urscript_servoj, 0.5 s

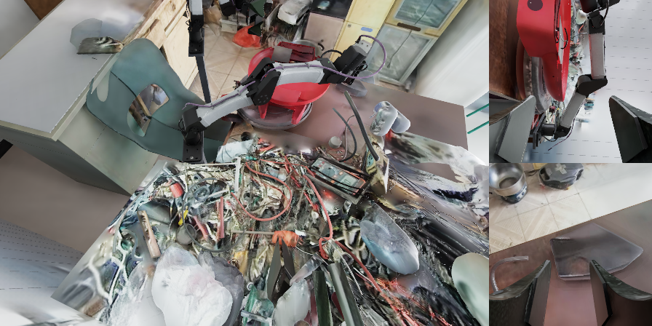R joints 13 160 150 -15 -32 -12, 668 -69 101, 62 69 -37, 73 -68 -5, 44. L joints 11 98 21 73 60 -89, 323 203 152, 65 -76 -4, 7 0 100, 84. Camera 171 -829 810, 3 45 -89, 100 -7 0
servoj([0.2251, 2.7998, 2.6145, -0.2649, -0.5669, -0.2066]) # right
rq_move(127) # right
servoj([0.1903, 1.7149, 0.3651, 1.2738, 1.0508, -1.5606]) # left
rq_move(9) # left

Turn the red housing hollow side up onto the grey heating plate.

servoj([0.2342, 2.8352, 2.6119, -0.1822, -0.5126, -0.2133]) # right
rq_move(10) # left
